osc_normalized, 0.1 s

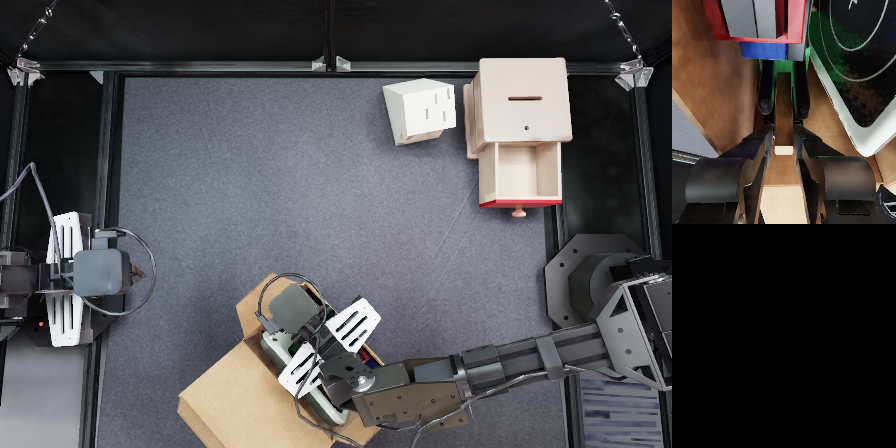R -44 38 150, 33 35 -88, -69 73 4, 14. L 17 267 228, 4 -45 -89, 99 10 -1, 0. Camera -3 -1 857, 14 0 -99, 0 -100 0

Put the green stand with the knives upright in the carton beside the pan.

[-0.008, -0.003, 0.014, 0.000, 0.000, 0.000, 0.01, 0.013, -0.076, 0.000, -0.047, 0.026, -0.115, 1.00]
